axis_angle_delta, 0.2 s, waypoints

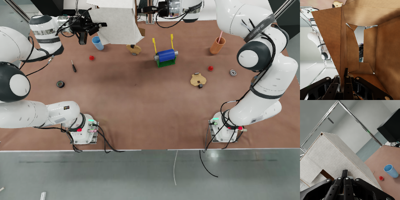R 571 75 461, -4 100 -1, 71 2 -71, 1. L 462 256 478, 1 -100 0, 100 1 0, 4. Camera -151 9 1051, 30 1 -95, -1 -100 -1

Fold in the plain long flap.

right position: -0.2 3.0 0.0; rotation: 0.59 -0.18 -0.79 1.5; gripper: 0.1
left position: 0.1 -0.1 0.0; rotation: -0.24 0.03 0.97 0.1; gripper: 0.0
